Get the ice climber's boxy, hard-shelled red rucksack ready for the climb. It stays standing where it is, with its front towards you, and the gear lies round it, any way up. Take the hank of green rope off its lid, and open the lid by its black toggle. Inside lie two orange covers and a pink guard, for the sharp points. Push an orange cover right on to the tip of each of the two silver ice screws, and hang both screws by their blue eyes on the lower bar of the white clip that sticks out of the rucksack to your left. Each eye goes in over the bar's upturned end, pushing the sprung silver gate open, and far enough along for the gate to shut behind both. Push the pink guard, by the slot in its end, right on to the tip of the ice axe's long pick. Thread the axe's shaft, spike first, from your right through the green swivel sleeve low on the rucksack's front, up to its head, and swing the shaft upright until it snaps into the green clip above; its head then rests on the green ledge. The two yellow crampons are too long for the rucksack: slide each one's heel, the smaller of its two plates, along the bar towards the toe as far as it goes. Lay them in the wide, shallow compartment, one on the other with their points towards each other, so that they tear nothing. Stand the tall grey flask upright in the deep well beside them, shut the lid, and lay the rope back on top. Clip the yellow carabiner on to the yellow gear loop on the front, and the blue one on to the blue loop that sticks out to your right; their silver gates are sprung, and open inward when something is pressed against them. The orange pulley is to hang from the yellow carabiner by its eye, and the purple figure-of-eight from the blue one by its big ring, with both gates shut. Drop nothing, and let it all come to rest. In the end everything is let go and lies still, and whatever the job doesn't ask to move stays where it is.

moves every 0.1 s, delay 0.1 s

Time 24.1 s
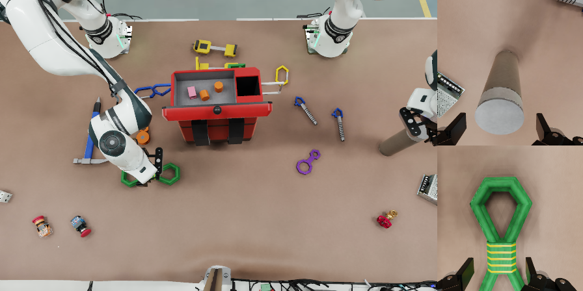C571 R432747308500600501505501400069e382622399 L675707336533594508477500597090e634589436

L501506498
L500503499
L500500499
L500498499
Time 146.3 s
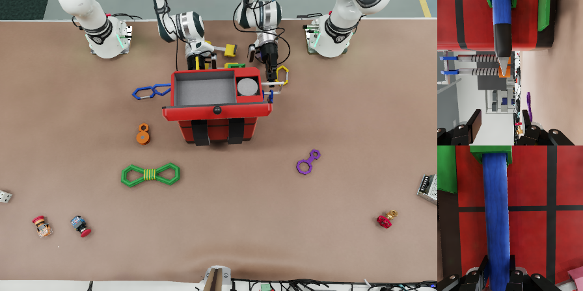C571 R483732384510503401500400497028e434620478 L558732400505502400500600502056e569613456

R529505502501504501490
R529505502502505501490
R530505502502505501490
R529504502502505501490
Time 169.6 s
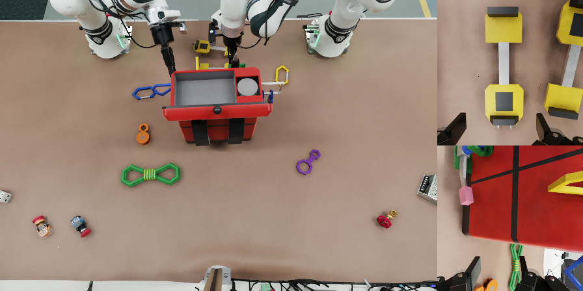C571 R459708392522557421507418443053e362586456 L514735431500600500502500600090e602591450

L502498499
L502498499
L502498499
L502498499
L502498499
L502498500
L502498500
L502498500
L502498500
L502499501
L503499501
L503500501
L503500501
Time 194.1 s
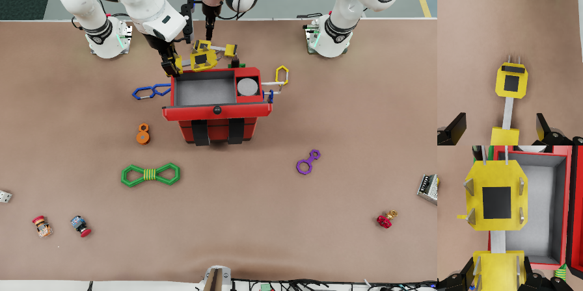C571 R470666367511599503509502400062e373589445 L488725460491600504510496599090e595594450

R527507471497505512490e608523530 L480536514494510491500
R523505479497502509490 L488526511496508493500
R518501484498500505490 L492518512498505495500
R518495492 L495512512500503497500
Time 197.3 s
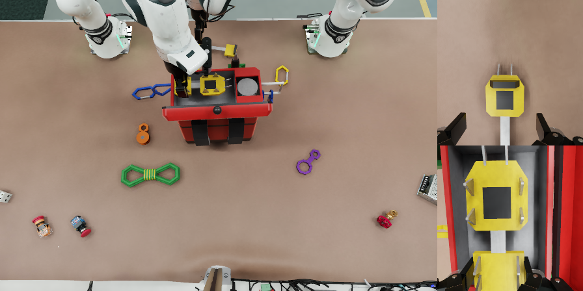C571 R475677360500600502504502400062e403594453 L482734464500600499518501598090e581603448

R504521498
R505521497
R504518496
R504518496e506503499
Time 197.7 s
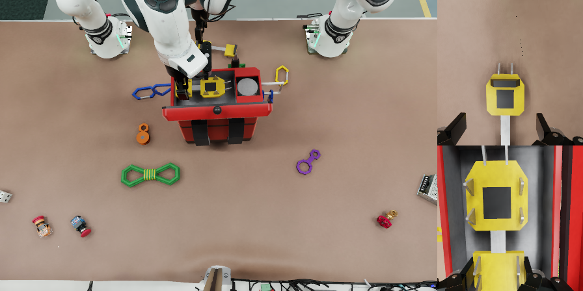C571 R475682361501600502504502400062e403595453 L483734464500600499518501598090e582603448

R504517496
R504516495
R502516495
R501516494
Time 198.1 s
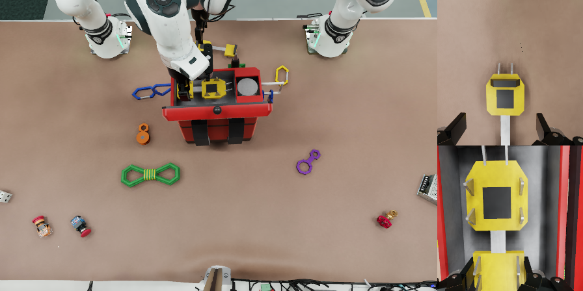C571 R476684361501600502505502400062e404595453 L483734464500600499518501598090e582603448

R501515494
R502513494
R502511494
R502509494
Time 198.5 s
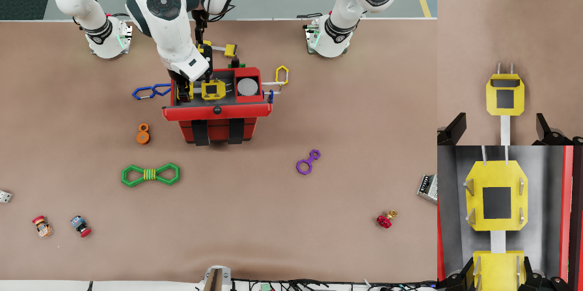C571 R476686361501600502505502400062e404595453 L483734464500600499518501598090e582603448

R502509494
R502509494
R502508495
R501506496
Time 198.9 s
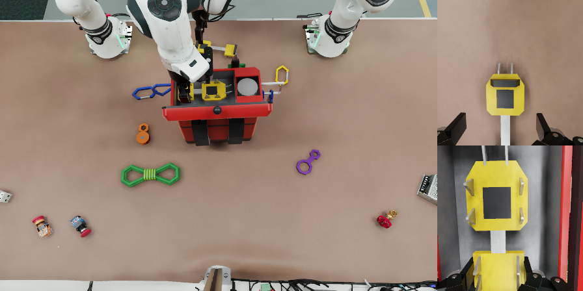C571 R476687361501600501505501400062e404595453 L483734464500600499518501598090e582603448

R501503497
R500502498
R500502498
R500502498
R500502498
R500502498
R500502498
R500502499
R500502499
R500502499
R500502499
R500502499500500500514
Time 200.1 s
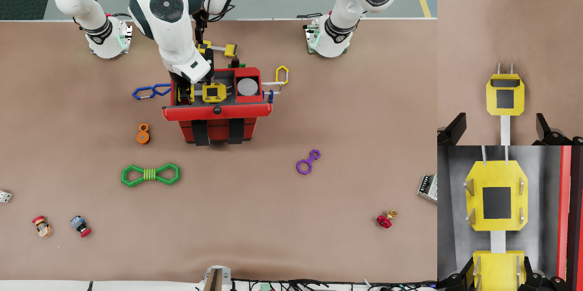C571 R476688360500600500505500400062e405595453 L483734464500600499518501598090e582603448

R500502499500500500512
R499492499500500500512 L499511500
R499482500500500500507 L499521500
R500470502 L499532500
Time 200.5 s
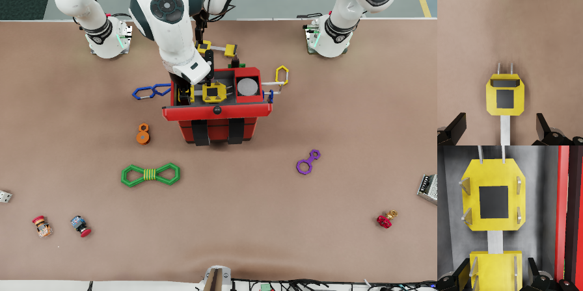C571 R476688359500600499504499400074e406596453 L483735464500600500518500598090e581604448

R500462504 L498538499
R497465505 L498532499
R494467506 L497529500
R491470506 L496523500
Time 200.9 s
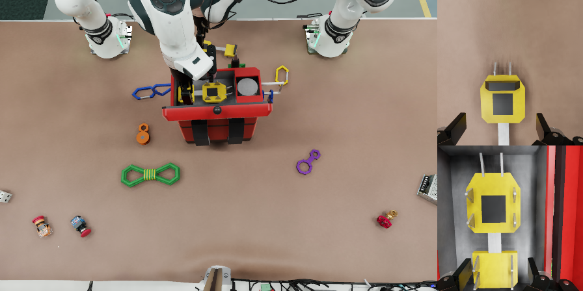C571 R479681358501600498505498400074e406596453 L484744464501600501520499598090e578607446

R490471507 L495520500
R490473507 L495518500
R489476507 L494515499
R489480508 L494514499
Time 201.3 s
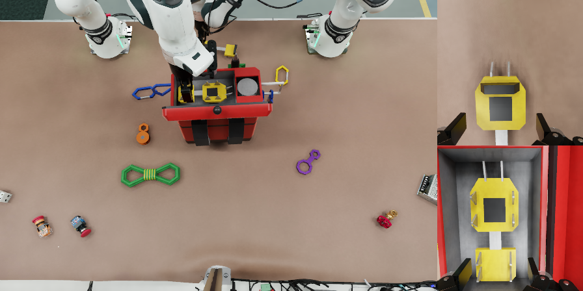C571 R479677358501600499506499400074e406596453 L484748464501600501520499598090e576609446

R488483508 L494514499
R488484508 L493515499
R488485508 L493514499
R488485508 L493513499
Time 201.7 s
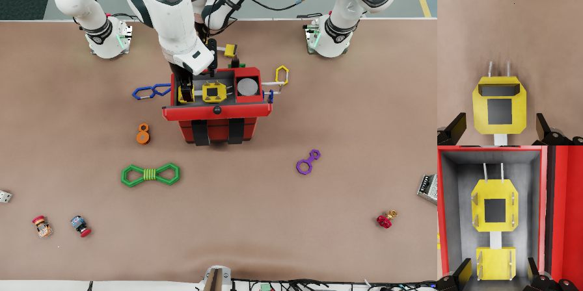C571 R479677358501600499506499400074e405596453 L484750464501600501520499598090e575610445

R488485508 L493510499
R490486508 L492508498
R494489507 L492506498
R498494506 L492506498
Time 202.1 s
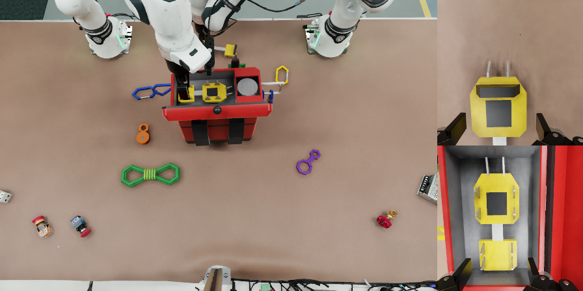C571 R476673359500600500505500400074e403595453 L484752464501600501520499598090e574611445

R500499504 L493506499
R500504502 L493506499
R500506501 L494505500
R500505499 L495504500
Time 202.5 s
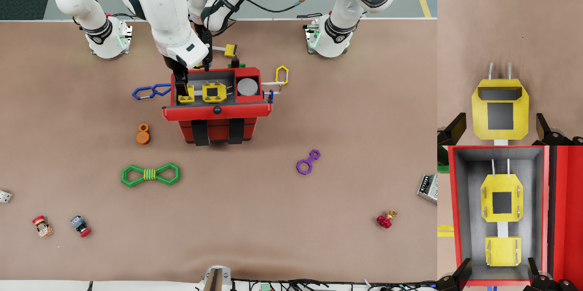C571 R476673361501600501505501400074e401594453 L483752464500600500519500598090e573611446

R501502497 L497502500
R502500496
R502500496
R501500497 L501499499
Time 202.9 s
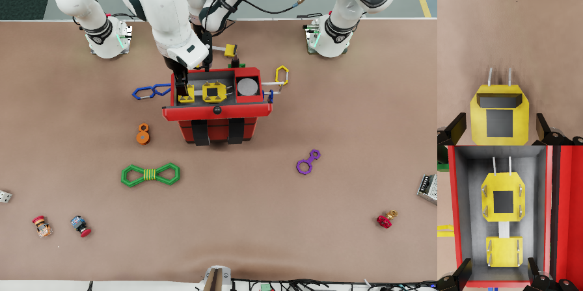C571 R476673361501600501505501400074e401594453 L482753464500600499518500598090e572612446

R501500498 L502499499
L502499499
L502499499
L502499499
L502499499
L502499499
L502499499
L502499499500501500460
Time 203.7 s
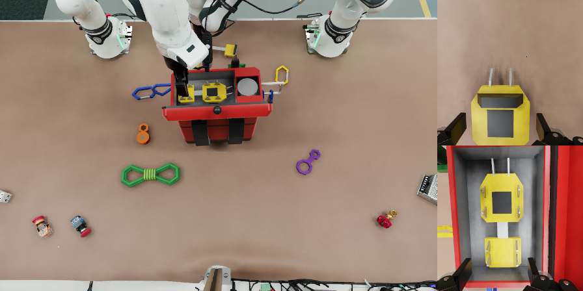C571 R476673360501600500505500400074e401594453 L482753464500600499518501598090e572612446

L502499500500501500460
L502484500500500500460
L502469500500500500460
L505454496503498500460
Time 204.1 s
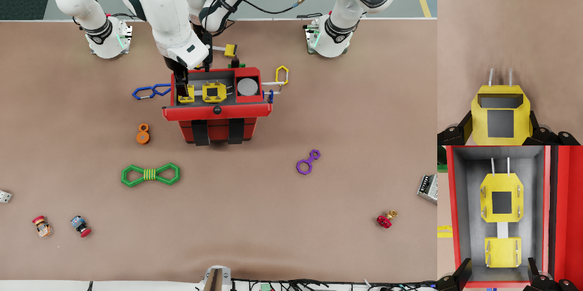C571 R476673360501600500505500400074e401594453 L482752464499600499518501598071e574611446

L510443493506495500460
L518427483513488501460
L526417475519482503490
R502487505505500497515 L530410466523478507490
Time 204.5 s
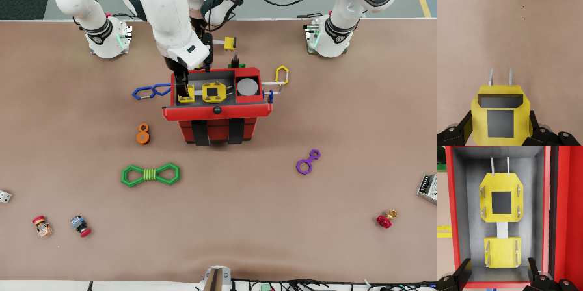C571 R476673360500600500505500400074e401594453 L481735460497600509507491599071e583603445

R504475511510501494515 L531408461525475511490
R508465525521503487514 L530410460523474516490
R511458536530504480500 L527414462522474520490
R513459542535505476500 L524416462519473524490
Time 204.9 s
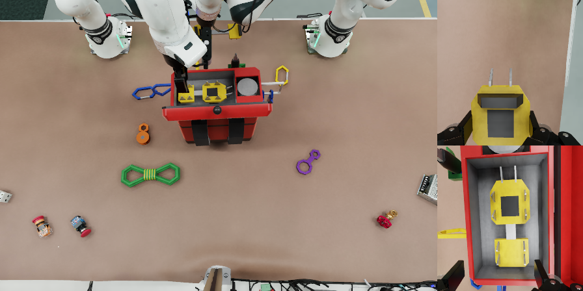C571 R478666366509599514501514401089e401594451 L486708446477591533483463591071e603592448

R514462545536506473500 L521416460516472527490
R516466549536507471500 L521416456513471530490
R518467554536508469500 L521415452511470532490
R518468559535509468500 L525416449509470534490
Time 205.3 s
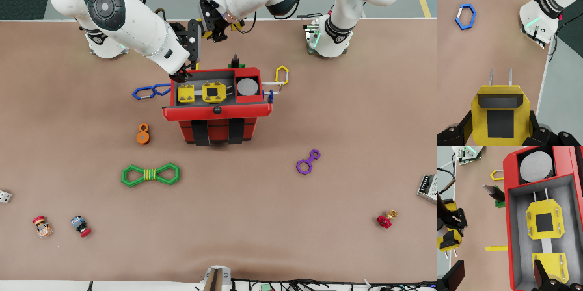C571 R483658376535583543499546411089e396593447 L490685430442574534471442576071e619586463

R517468563535511466500 L527416448507470535490
R518468566534514465500 L532419447505469536490
R518468567533517465500 L536420448503469536490
R519471571532519465500 L544424448501467535490
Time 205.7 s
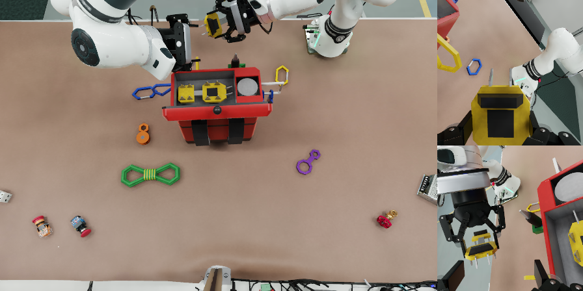C571 R490654389563554556504570428089e384590447 L497663411413546514471426561071e632586478

R519473574531521465500e408494506 L550427447500466534490
R519483570527522468500e422498506 L554435452499466532490
R519493562524523472500 L556441456499467531490
R514505542516519480500 L547456469498472525490
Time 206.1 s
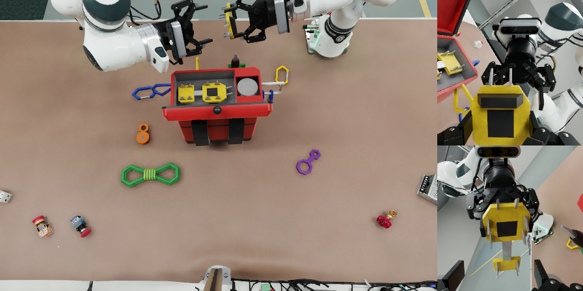C571 R500652406587514548515584448089e368588448 L511646395403517482476417550071e641590489

R512513524510513487500 L537467480498477520490
R507506511505508492500 L523477490498485513490
R506497503502505495500 L512483496498492508490
R504492500501503496500 L507485498498495505490
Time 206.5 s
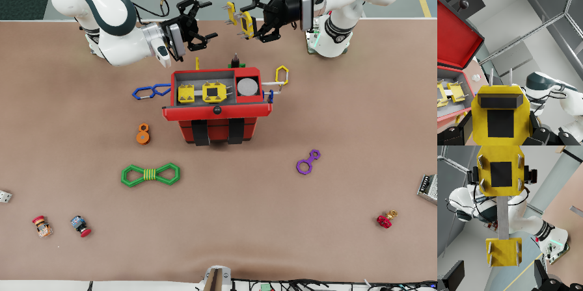C571 R502657412592503540517587454089e365587449 L519641390406504466479414546071e644594497

R504490499500502496500 L505486497498496505490
R503491500500502496500 L504486497498496504490
R503491500500502496500 L503486497498497504490
R503492501500501497500 L503488499498497503490
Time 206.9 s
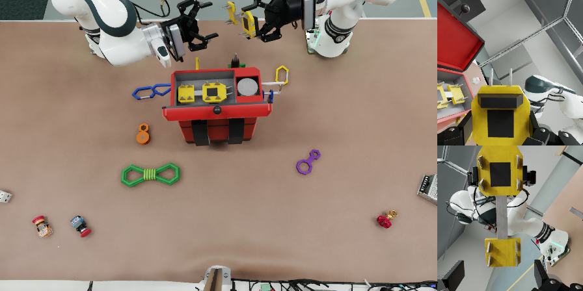C571 R503656412592502539518587454089e365587449 L519640390407502464480413546071e645595499

R501494502 L502490500498498503490
R500496503 L501494500
R500496502
R500497502
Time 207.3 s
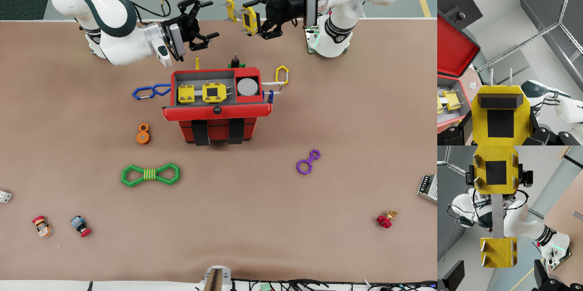C571 R503656412592501538519587454089e365587449 L520637390407499462481414547071e645595500

R499497502 L500502500
R499498501
R499498500
R499498500
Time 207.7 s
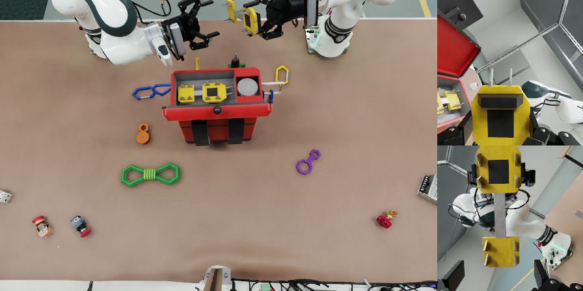C571 R503655412592500539519587454089e365587449 L520638389408500462481414547071e645596501

R499498500
R499498500
R499499499
R499499499
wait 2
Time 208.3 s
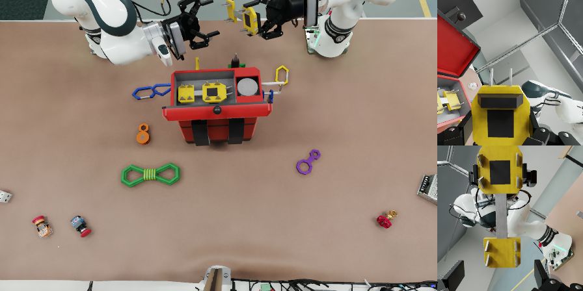C571 R503655412592500538519586454089e365587449 L520638390407499462482414547071e645596501

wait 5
R507501504
R514500507499500501500
R521500509
R525502509
R522503505
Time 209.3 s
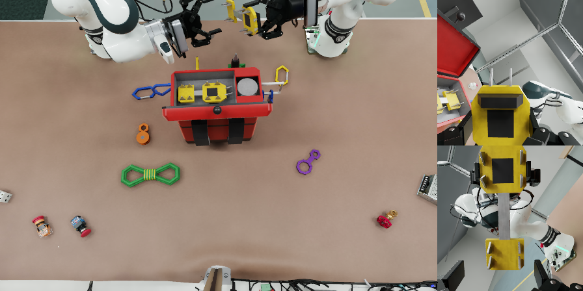C571 R505653414592499539520587454089e365587449 L520638390407499462482414547071e645596501

R523506504
R523508502498500503500
R523510501498500503500
R520510500498500503500
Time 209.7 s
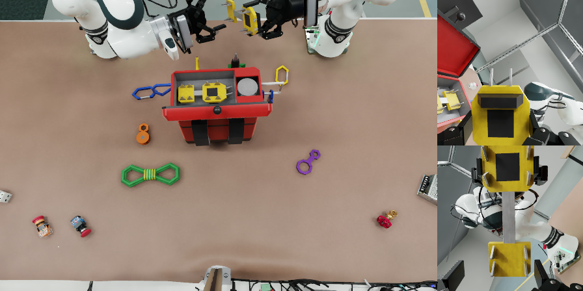C571 R509652417592499539520587454089e367587449 L520638390407499462482414547071e645596501

R520510500498500503500
R519510500499501503500
R520509500
R519509501
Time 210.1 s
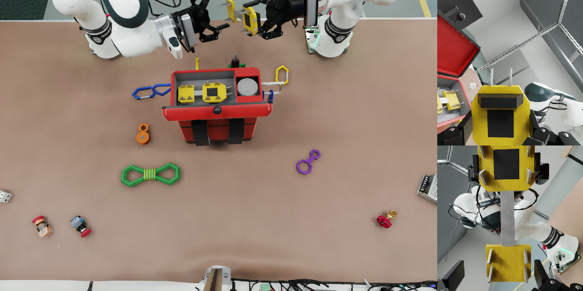C571 R511652418592499539520587454089e369587450 L520638390407499462482414547071e645596501

R518509500
R518509499
R516509498
R514509498
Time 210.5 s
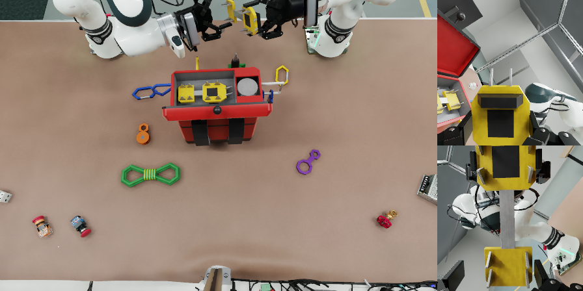C571 R514652419592499539520587454089e370587450 L520638390407499462481414547071e645596501

R513509498
R512509498
R511509497
R511509497
R510508498
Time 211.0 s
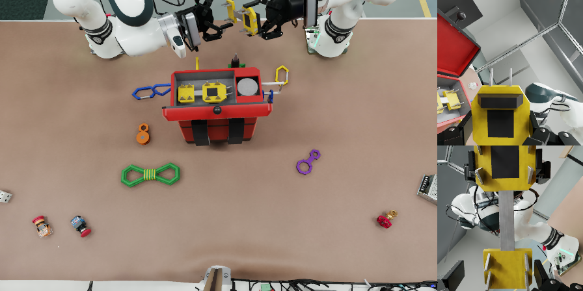C571 R515653418592500538519587454089e372587450 L520638390407499462481414547071e645595500

R508507498
R504504498
R501501497
R498498497
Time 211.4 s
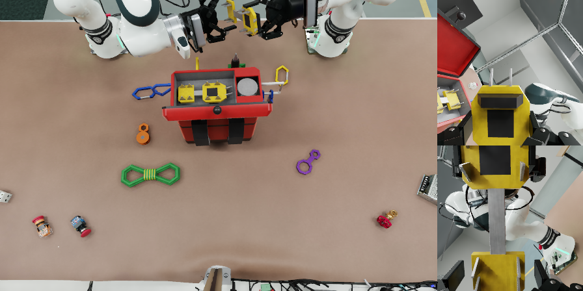C571 R518656418592503538517586452089e375587451 L520638390407499462481414547071e645595500

R497496498
R496496500
R497497502
R497497503
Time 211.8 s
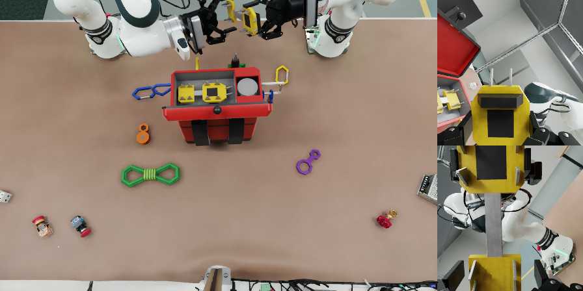C571 R517656417593503538517586453089e376587451 L520638390407499462481414547071e645595500

R497497504
R497497503
R497497502
R497498502
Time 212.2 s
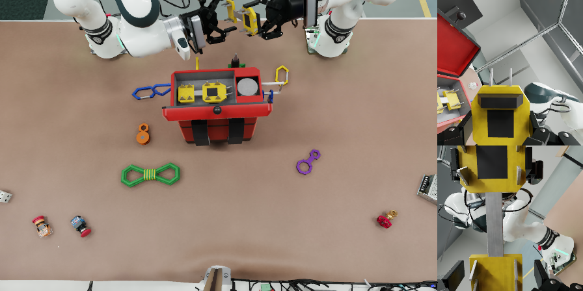C571 R517655418592502538517587453089e376587451 L520638390407499462481414547071e645595500

R497498502
R497499502
R497499502
R498500501
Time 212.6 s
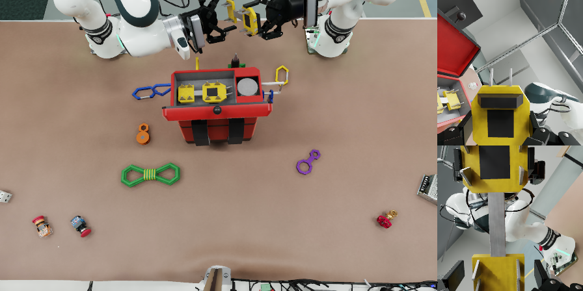C571 R517655418592502538518587453089e375587450 L520638390407499462481414547071e645595500

hold
hold
hold
hold
R500502500499500500460
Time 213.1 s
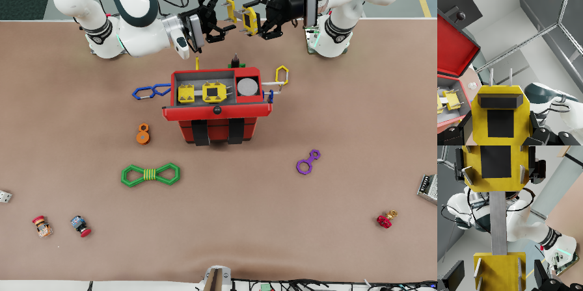C571 R517654418592501538518587454089e374587450 L520638390407499462482414547071e645595500

R500502500499500500460
R500502500499500500460
R500501499499500500460
R500501500499500500460
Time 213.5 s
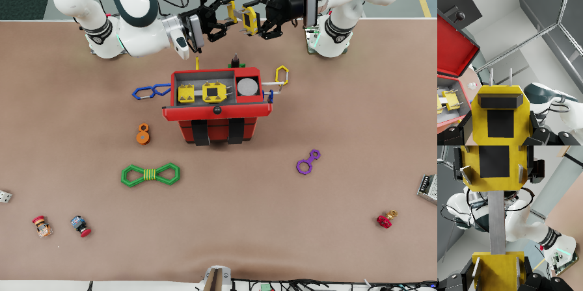C571 R517654418592501538518587454062e374587450 L520637390407499462482414547071e645595500

R500501500499500500460
R501501500499499500460
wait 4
R502498496
R504495491
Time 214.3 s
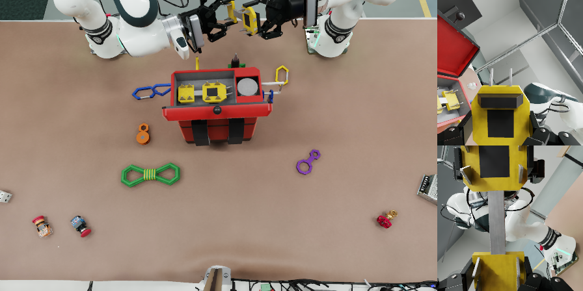C571 R516655418592502538518587453062e374587450 L520637390407499462482414548071e645595500

R506492487
R509490483
R510488480 L500503500
R512486478 L499504501
